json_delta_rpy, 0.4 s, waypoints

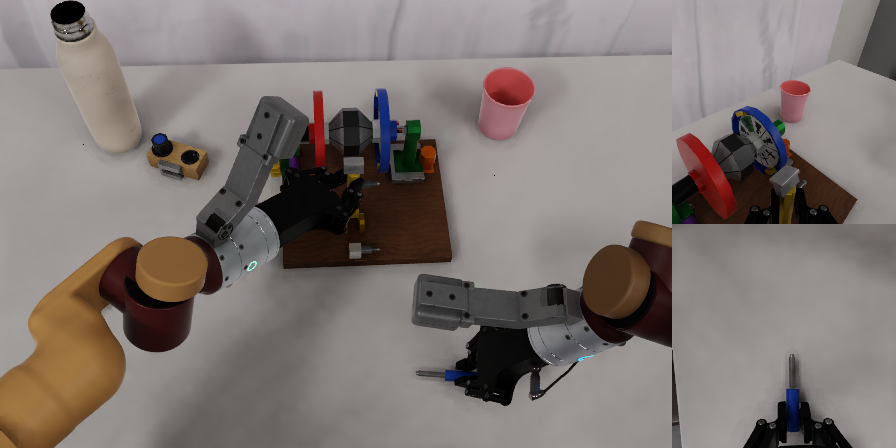R 423 -114 15, 7 40 -91, 98 -18 0, 11. L 616 -1 115, 63 -68 -37, -72 -69 4, 13. Camera 172 42 774, 51 -3 -86, -6 -100 0

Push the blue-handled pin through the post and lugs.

{"right": {"position": {"x": 1.1, "y": -0.9, "z": 20.5}, "rotation": {"roll": -0.1, "pitch": 0.0, "yaw": 0.0}, "grip": 0.00}, "left": {"position": {"x": 0.0, "y": 0.1, "z": -0.1}, "grip": 0.00}}
